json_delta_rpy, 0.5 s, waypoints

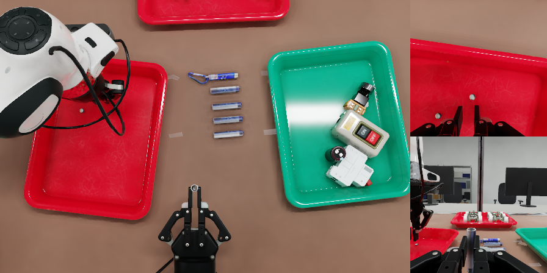R 306 15 119, 100 -2 0, -2 -100 1, 13. L 508 213 39, 0 0 -100, 1 -100 0, 20. Camera 307 -18 865, 14 2 -99, -2 -100 -2

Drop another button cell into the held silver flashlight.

{"right": {"position": {"x": -0.1, "y": -0.1, "z": -0.2}, "grip": 0.00}, "left": {"position": {"x": 9.8, "y": -5.3, "z": -19.7}, "rotation": {"roll": 0.1, "pitch": -0.1, "yaw": -1.4}}}
